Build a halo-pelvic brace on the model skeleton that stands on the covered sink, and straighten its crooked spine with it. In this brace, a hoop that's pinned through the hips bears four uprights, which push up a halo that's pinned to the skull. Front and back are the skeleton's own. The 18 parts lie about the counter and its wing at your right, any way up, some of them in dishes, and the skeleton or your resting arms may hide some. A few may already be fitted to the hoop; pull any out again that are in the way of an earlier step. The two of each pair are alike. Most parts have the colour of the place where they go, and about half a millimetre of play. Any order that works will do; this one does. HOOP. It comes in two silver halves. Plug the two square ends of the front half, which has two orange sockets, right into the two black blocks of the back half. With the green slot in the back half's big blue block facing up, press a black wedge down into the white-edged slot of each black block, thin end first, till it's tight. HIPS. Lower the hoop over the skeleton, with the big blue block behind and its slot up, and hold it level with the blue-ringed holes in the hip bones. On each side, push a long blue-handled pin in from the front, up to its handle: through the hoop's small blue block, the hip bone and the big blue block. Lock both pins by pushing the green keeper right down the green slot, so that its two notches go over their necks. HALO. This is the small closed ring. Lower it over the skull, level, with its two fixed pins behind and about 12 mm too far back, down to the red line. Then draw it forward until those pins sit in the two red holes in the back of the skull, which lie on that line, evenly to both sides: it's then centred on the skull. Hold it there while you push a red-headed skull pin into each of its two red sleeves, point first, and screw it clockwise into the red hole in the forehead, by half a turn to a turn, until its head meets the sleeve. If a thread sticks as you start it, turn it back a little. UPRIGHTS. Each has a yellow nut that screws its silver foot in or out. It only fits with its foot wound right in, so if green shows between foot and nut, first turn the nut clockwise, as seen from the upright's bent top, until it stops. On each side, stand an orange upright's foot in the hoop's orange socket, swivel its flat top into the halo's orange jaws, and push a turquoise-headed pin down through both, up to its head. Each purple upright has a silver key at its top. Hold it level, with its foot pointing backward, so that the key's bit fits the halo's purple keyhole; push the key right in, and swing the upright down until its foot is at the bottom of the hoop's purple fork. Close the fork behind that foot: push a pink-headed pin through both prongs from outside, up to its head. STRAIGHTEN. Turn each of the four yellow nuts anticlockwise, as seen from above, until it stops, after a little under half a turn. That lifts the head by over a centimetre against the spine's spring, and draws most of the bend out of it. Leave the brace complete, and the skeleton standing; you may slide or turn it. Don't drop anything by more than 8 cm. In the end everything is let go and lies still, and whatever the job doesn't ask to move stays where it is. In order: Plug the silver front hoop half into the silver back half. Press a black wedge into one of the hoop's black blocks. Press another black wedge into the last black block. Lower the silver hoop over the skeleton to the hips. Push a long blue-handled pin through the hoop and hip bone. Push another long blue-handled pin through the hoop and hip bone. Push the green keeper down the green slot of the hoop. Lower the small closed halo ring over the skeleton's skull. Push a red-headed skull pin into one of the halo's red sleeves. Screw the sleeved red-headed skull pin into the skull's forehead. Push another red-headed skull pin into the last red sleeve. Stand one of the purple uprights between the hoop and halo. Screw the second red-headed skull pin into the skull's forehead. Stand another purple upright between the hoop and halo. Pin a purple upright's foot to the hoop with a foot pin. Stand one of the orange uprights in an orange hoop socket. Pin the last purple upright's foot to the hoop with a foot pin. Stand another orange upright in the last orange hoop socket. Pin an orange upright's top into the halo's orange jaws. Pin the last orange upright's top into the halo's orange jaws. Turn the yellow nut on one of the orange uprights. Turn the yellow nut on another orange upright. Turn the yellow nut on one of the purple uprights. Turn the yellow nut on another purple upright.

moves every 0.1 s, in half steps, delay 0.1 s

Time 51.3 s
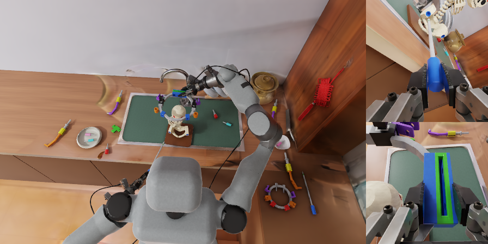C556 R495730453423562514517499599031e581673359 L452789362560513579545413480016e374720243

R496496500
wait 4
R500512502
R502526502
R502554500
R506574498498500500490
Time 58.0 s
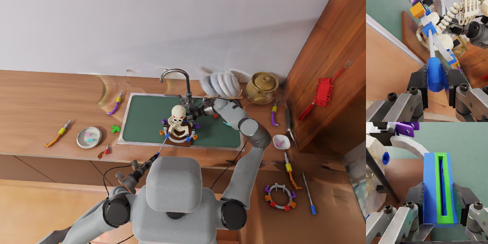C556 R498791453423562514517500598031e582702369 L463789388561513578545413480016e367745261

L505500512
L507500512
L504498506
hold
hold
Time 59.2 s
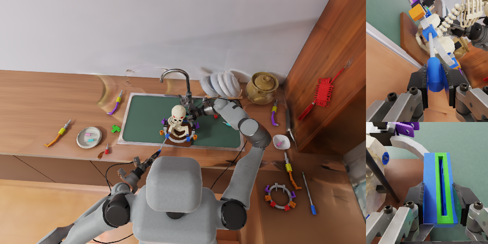C556 R498791454423562514517500598031e582702369 L465789393561514578545413480016e368750265

L507502518
L507500518
L507500518
L507500518
L507498518
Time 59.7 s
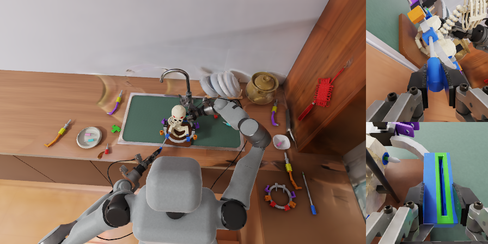C556 R498791453423562514517500598031e582702369 L467789397561513578545413480016e369754268

L505498510
L503500510
L505500512
L505500512
L505500510
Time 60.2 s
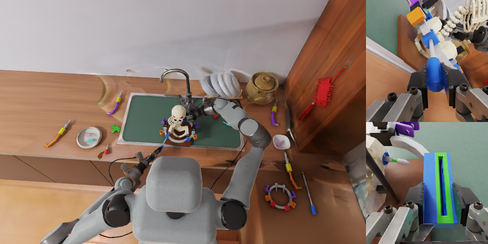C556 R498791453423562514517500598031e582702369 L468789400561513578545413480016e369757270

L505500512
L507500512
L505500508
hold
hold
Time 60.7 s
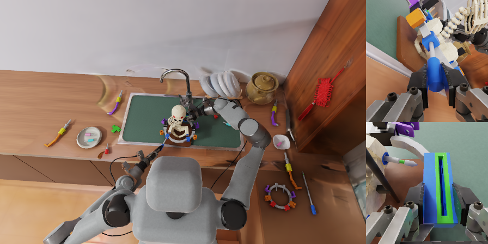C556 R498791453423562514517500598031e582702369 L469789402561513578545413480016e370760272

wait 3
L502500506
L507498512
L507498516
L507500516
L507500516
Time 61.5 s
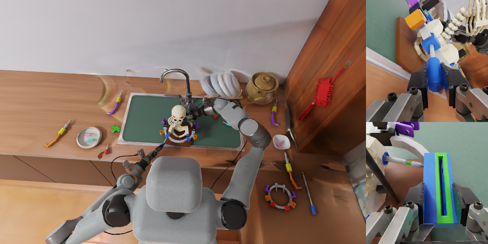C556 R498791453423562514517500598031e582702369 L470789404561513578545413480016e371762274

L507500516
L507500516
L507500518
R496500494 L507498518
R493502490 L507498516
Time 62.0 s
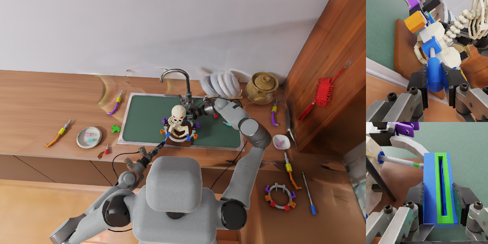C556 R499791455423562516519499598031e582702369 L472789408561513578545413480016e373766277

R491502485 L507498518
R489502481496494502490 L509498517
R484504477496494502490 L507498512
R480504475496492502490 L507498514
R478504474496492502490 L507498516
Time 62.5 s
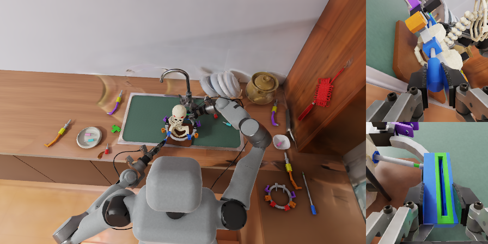C556 R500791457423562517520498598031e583703369 L473789411561513578545413480016e374768279

R483502481 L507500516
R491500493 L505500512
R491500493 L505500514
R491500493 L505500514
R491500493 L503500508
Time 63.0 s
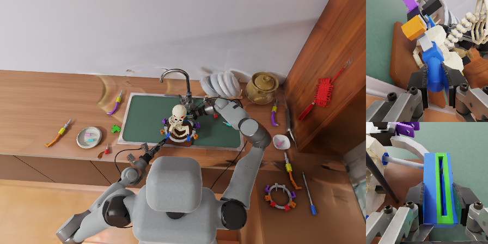C556 R499791454423562514518500598031e582703369 L475789413561513578545413480016e375771281

R491500493
R492500495
R492500495
R492500495
R492500495
R492500495
R492500495
R492500495
R492500495
R492500495
R492500495
R492500495
R494500494
R494500494 L498500498
R492500495
R492500495
R494500494
R494500494
R492500495
R494500494
R494500494
R494500496
R494500496
R494500496
R494500496
R494500496
R494500496
R494500496 L502500504
R494500496 L502498506
R494500496 L503500508
R494500496 L503500512
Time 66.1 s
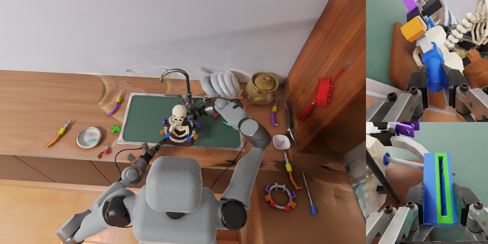C556 R499791454423562514518500598031e582703369 L475789414561513578545413480016e376772282

R494500496 L503500510
R492500495 L502500506
R491500493 L500500504
R491500493 L500500504
R491500493 L500500504
R491500493 L500500504
R491500493 L500500504
R491500493 L500500504
R491500493 L500500504
R491500493 L500500504
R491500493 L500500504
R491500493 L500500504
R491500493 L500500504
R491500493
R491500493 L500500502
R491500493 L500500502500500500514
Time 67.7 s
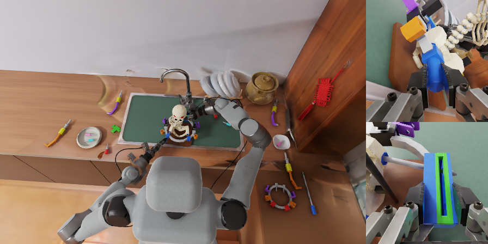C556 R499791455423562515518499598031e582703369 L475789415561513578545413480016e376772282

R491500493 L500500502500500500513
R491500493 L500500502500500500510
R494500494
R494500494
R494500494
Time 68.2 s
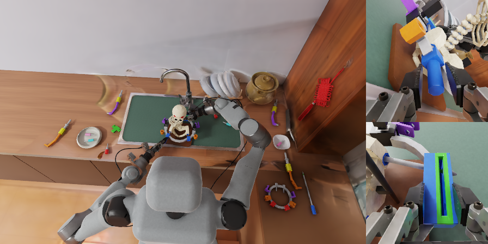C556 R499791454423562514518500598031e582703369 L475789415561513578545413479027e376772282

R494500494
R494500494 L488494501500500498500
R494500494 L476488504
R494500494 L464490507495496490513
R494500494 L460492507493494480513
R494500494 L465504511483490459509
R494500494 L469516514476484442500
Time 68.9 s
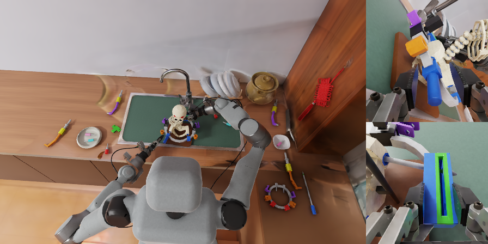C556 R499791454423562514518500598031e582703369 L469786417561508579533407485038e376771280

R494500494 L479522518480486449500
R494500494 L490520521485490465500
R494500494 L497510516490494479500
R494500494 L501502510497498490500
R494500494 L500500504
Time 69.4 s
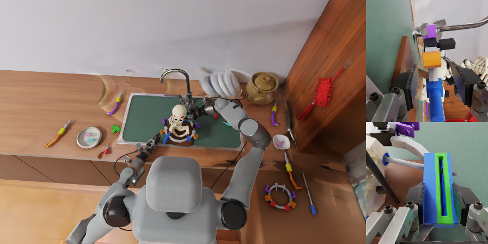C556 R499791454423562514518500598031e582703369 L465789421555500584500400500039e384779276

R494500494 Le510506497
R494500494 Le508506495
R494500494
R494500494
R494500494
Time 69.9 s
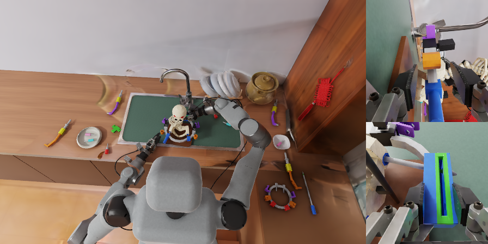C556 R499791454423562514518500598031e582703369 L465789421555499584499400500039e386780277

R494500494
R494500494
R494500494
R494500494
R494500494
R494500494
R494500494
R494500494 L507502512
R494500494 L514502521
R494500494 L520498531
R494500494 L522496532
R494500494 L518496525
R494500494 L511498515
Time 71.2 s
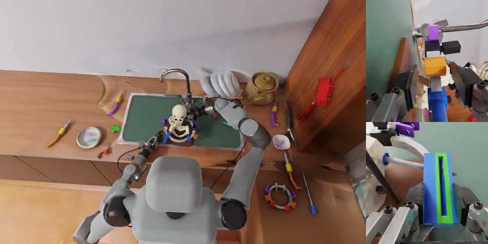C556 R499791454423562514518500598031e582703369 L469789426555500584500400500039e389784281

R494500494 L505498508500498500474
R494500494 L502498504500498500474
R494500494 L504496502500500498482
R494500494 L504500502500502500489
R494500494 L504500502500502500489
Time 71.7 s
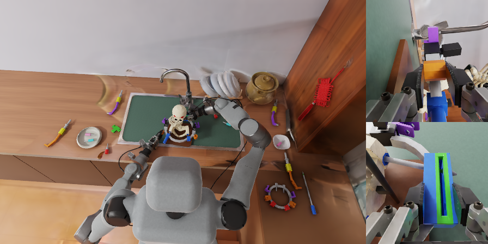C556 R499791454423562514518500598031e582703369 L469789428554500584500400500024e390785282

R494500494 L504498502500502500489
R494500494 L504498500
R494500494
R494500494
R494500494
R494500494
R494500494
R494500494
R494500494
R494500494
R494500494
R494500494
R494500494
R494500494
R494500494500498500514
R494500494500498500513
R496500496500498500510
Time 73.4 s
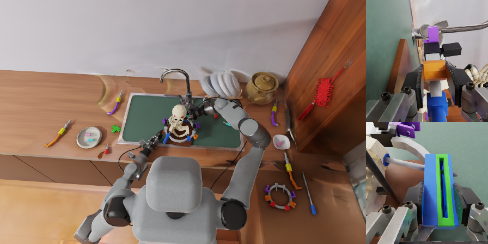C556 R498791454422562514517500599037e582703369 L469789428554500584500400500024e389785282

R506502502
R506502504
R506502502
R504502502
R514492499
R522482498
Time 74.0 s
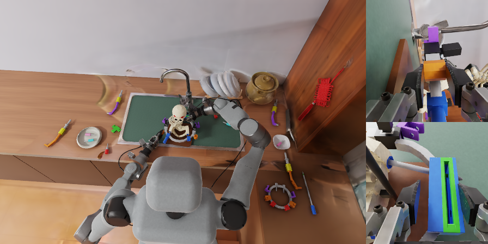C556 R497791453422561513516500599043e583702369 L469789428554500584500400500024e389785283

R540460493500502498489
R551446488500502500489
R565442485502502502491
R571450485506504502500
R583464488513508507500
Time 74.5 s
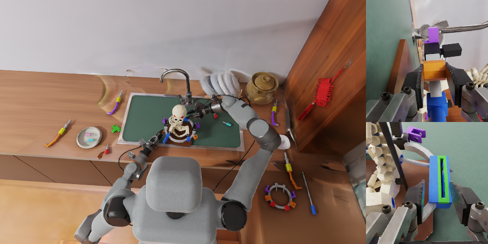C556 R509780451422561515518499598033e591697362 L469789428554500584500400500024e389785283

R594476491517512511500
R618498489519516513500
R626502489523520516500
R633506478523524516500e591538405
R630508466519524515500e585542397
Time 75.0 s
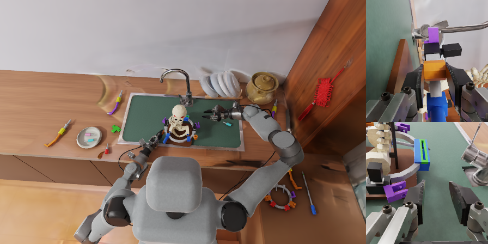C556 R537775449419547536531483593032e611697345 L469789428554500584500400500024e389785283

R621500455515524515500
R617494449515526515500
R616492439513528515500
R614492435509526513500
R611488432509526513500
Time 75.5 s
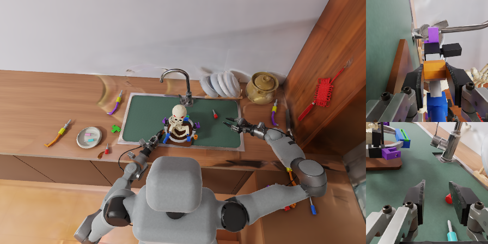C556 R568775436425530559554477581032e628707315 L469789428554500584500400500024e389785283

R611486432509528511500e524550358
R611488428507530512500e511558353
R607482430507530514500
R607486424507528514500
R604490420505528512500
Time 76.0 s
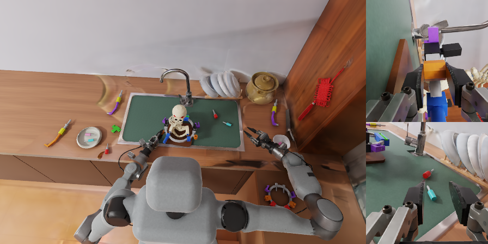C556 R597772418440518578575479563032e631719280 L469789428554500584500400500024e389785283

R604490418503528510500e460568371
R600490416503528510500e451568381
R598490415505528510500
R594496409503526508500
R593506403501524508500
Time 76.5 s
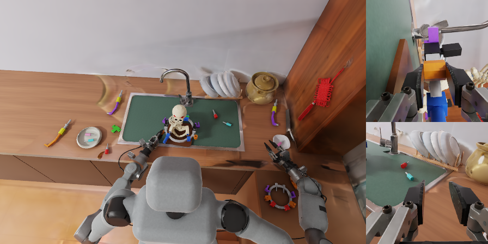C556 R623771396459511591589484542032e621732251 L469789428554500584500400500024e389785283

R591510399499524508500
R588514395497524508500
R584518391494524506500
R578524388494522506500e444512442
R572526384492520507500e446512450
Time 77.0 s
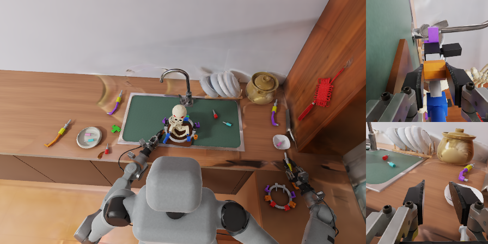C556 R643774369477511597597491524032e608734233 L469789428554500584500400500024e389785283

R570528383492520505500
R563530381492518503500
R559538377490516503500
R555540376488516503500
R553540376488516503500
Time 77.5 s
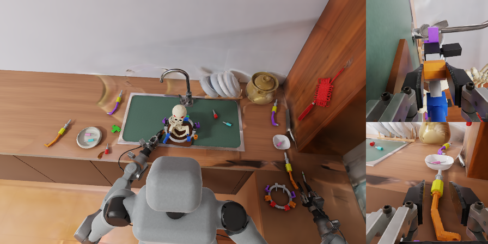C556 R658782340490517598599496511032e597735223 L469789428554500584500400500024e389785283

R551540374488516503500
R553540374490516503500
R551540376490514503500e485508493
R545540398490512503500
R538536423492512503500
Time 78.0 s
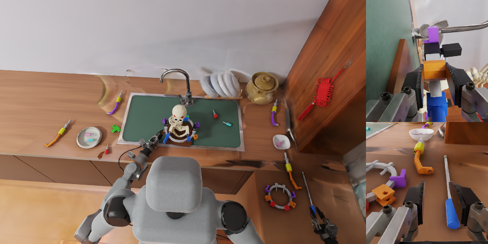C556 R669791310500526596600499500032e592734219 L469789428554500584500400500024e389785283

R525536460494508502500
R517538485496506502500
R510526499
R508516499
R506508500
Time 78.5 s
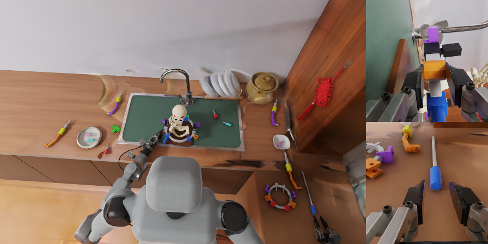C556 R674799302505530595600500495032e592737221 L469789428554500584500400500024e389785283

R502506500
hold
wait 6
R499502510
R499506518
R499512538
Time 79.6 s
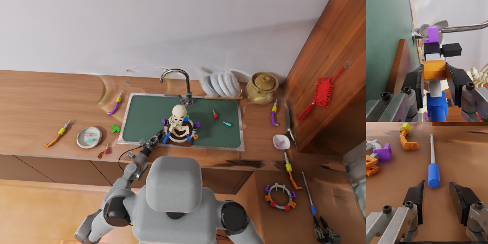C556 R674800303505530595600500495032e593738221 L470789428554500584500400500024e389785283

R500516550
R497512546
R497510534
R499506520e506492502
R499504514498500500500e506490502
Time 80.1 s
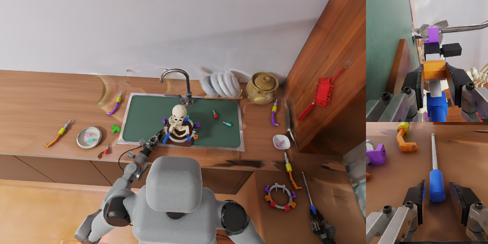C556 R674803312505530595600500495032e595739223 L470789428554500584500400500024e389785283

R500502504498500500475
R498500500500500500475
R500500500500502500484
R500500500500502500492
R500500498500500500492
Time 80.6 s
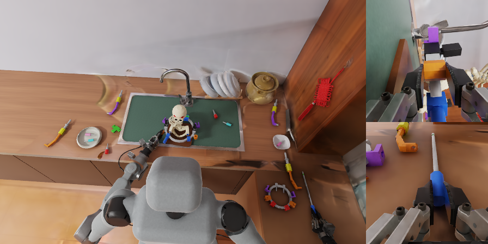C556 R674803314505530595600500495016e595738223 L470789428554500584500400500024e389785283

R502500496500500500493
hold
hold
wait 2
R500486500 L500502500
R498474500
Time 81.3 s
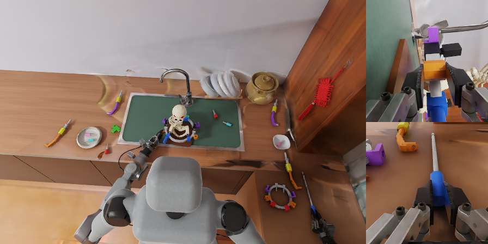C556 R674803313505530595600500495016e595737223 L470789428554500584500400500024e389785283

R488456503500500504490 L498502500
R478446506500500506490
R449448516501498512490
R421454522501496520490
R388466530502494528490
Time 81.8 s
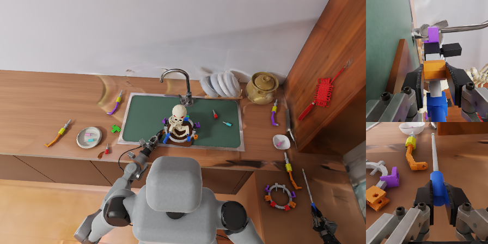C556 R668793315503530595600507494016e590730218 L470789428554500584500400500024e389785283

R370474538502494532490
R361478540503494534490
R359480541503494536490
R356482539503494536490e444484476
R356482537503494536490e442488478
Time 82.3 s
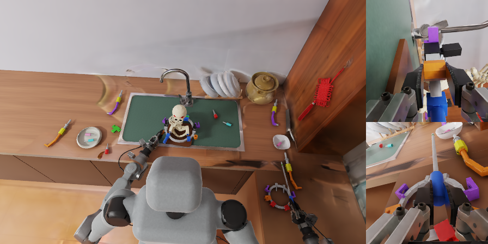C556 R637787323492528596593535498016e578721210 L470789428554500584500400500024e389785283

R360482536505494536490
R360486538503496538490
R358490537501496540490
R356490535501496540490
R358494535501496540490
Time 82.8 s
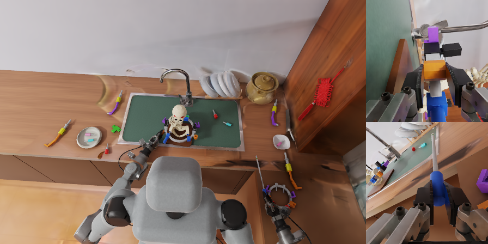C556 R603784332481522596577564501016e566718206 L470789428554500584500400500024e389785283

R358494535501496540490
R360498534501496540490
R358500535501498540490
R360500534501498538490
R360500534501496536490e518510503
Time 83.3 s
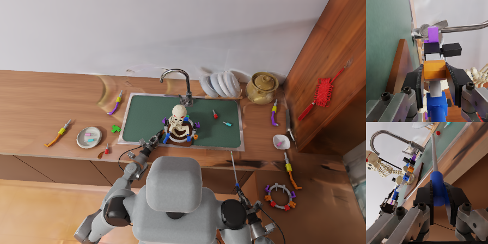C556 R569785340473514595551586501016e560718205 L470789428554500584500400500024e389785283

R362502534500494532490e533520506
R360506532500494530490
R362506534500494526490
R364506534500496524490e511566509
R380504533501496520490e519568515
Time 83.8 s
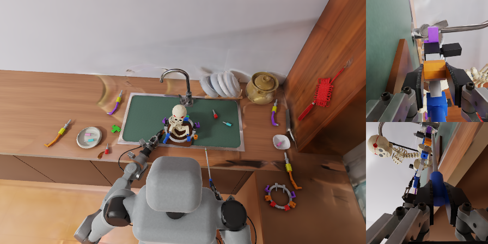C556 R534788348467509594528596501016e561726206 L470789428554500584500400500024e389785283

R388504528501494518490
R428502529501498512490
R460500531501502508490e513548515
R482498521e531532516
R485498511
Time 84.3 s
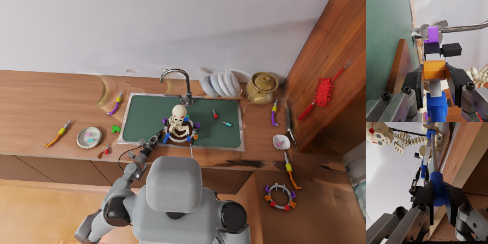C556 R515789355465505594518598501016e563740209 L470789428554500584500400500024e389785283

R494498504
Re508502503
hold
hold
hold
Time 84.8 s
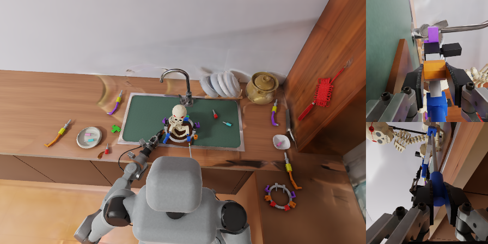C556 R514789356465505593518598501016e566743210 L470789428554500584500400500024e389785283

hold
R501496510498498500490
R501494518
R500490522
R497494520e519522513
R497496520e521524514
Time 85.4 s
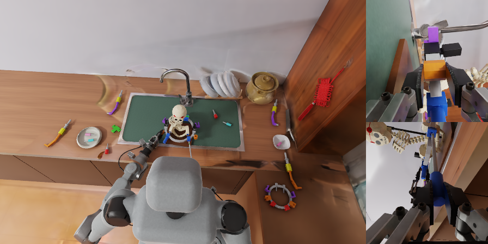C556 R514789359464506593518598500016e567745212 L470789428554500584500400500024e389785283

R495496518
R497498518
R497500520
R497500520
R497498520
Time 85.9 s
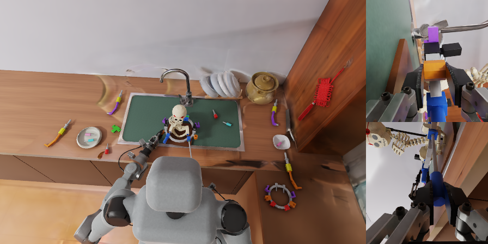C556 R514789364464506593518598501016e569751214 L470789428554500584500400500024e389785283

R497500516e513520513
R497500516e515518515
R497500512
R499500512
R499500512
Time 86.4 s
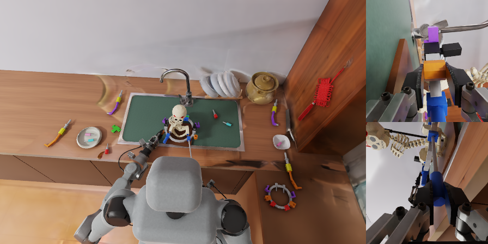C556 R513789368464506593518598501016e570755217 L470789428555500584500400500024e389785283

R499500512
R498500506
hold
hold
hold
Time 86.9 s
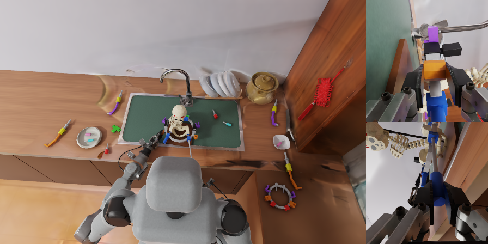C556 R513789370464506593518598501016e570758218 L470789428555500584500400500024e389785283

R497498508 L498500500
R495498516 L496500500
R495498518
R495498518500502500490
R495500520
R498500524e509526519
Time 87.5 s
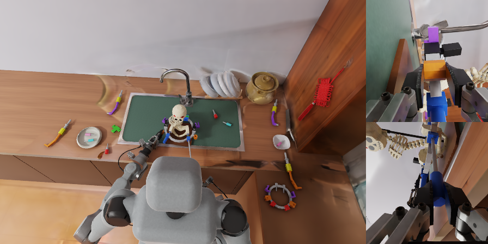C556 R512789373464506593518598500016e569760220 L469789428554500584500400500024e389785283

R500498526e514528523
R498496530
R500500500
R500500500 L500500500
R498500506
